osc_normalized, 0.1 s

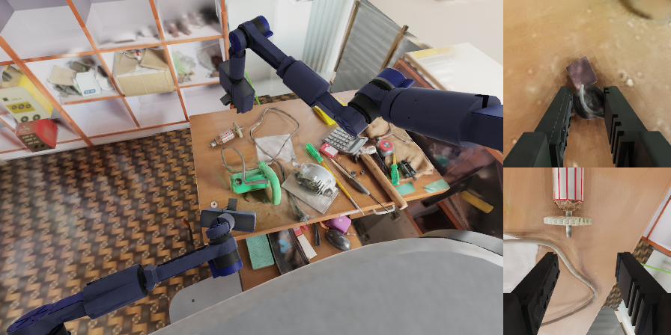R 687 -231 165, 24 -2 -97, 95 21 23, 34. L 355 -96 17, 44 -24 -87, -47 -88 0, 18. Base. Head -22 56. Camera 43 -29 765, 52 -21 -83, -38 -93 0

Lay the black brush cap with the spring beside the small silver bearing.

[0.000, 0.000, 0.000, 0.000, 0.000, 0.000, 0.18, -0.022, 0.006, 0.036, 0.000, 0.000, 0.000, 1.00, 0.000, 0.000, 0.000, 0.000, 0.000]
